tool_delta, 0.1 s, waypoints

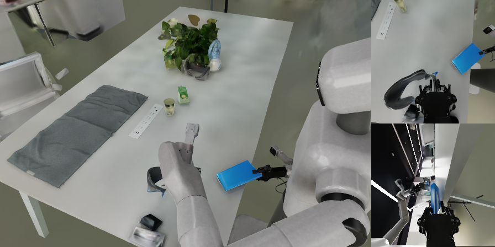R 303 906 660, -100 0 -10, 0 100 -1, 25. L 13 789 586, 10 88 47, 98 0 -19, 16. Camera 926, 0 68 74, 100 0 0

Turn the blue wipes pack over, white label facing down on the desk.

R501505501500499500475 L500499500500500500484
